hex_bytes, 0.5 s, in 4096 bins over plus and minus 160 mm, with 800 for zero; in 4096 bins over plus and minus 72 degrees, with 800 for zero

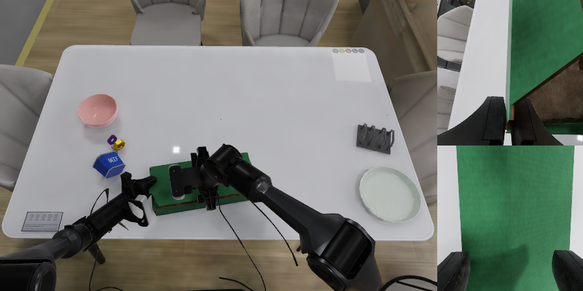R -45 746 306, -28 94 19, -17 -24 96, 63. L -179 786 322, 58 37 73, 9 86 -51, 2. Camera 896, 1 87 49, 100 -1 0

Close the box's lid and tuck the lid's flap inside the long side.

7CF8688DC8298057F140E800800800800800800FFF
